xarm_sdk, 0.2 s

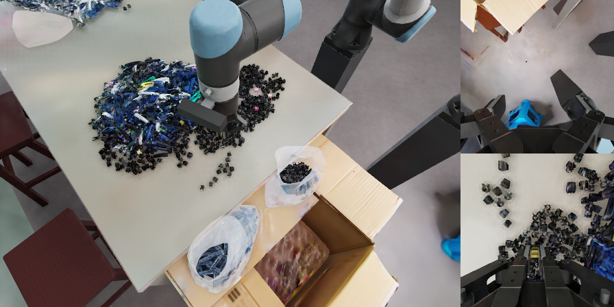R 737 -172 37, -1 0 -100, 35 -94 0, 10. L 326 247 284, -2 0 -100, -68 -73 1, 85. Camera 938 85 552, -30 -34 -89, -75 66 0
right.set_servo_cartesian([737.5, -171.8, 36.8, -179.8, 0.6, 20.2])
right.set_gripper_position(99)
left.set_servo_cartesian([326.2, 247.0, 284.1, 179.4, 0.7, -43.0])
left.set_gripper_position(849)

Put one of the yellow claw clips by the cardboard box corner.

right.set_servo_cartesian([722.4, -167.3, 65.5, -179.9, 0.4, 20.2])
right.set_gripper_position(3)
left.set_servo_cartesian([326.2, 247.0, 284.0, 179.4, 0.7, -43.0])
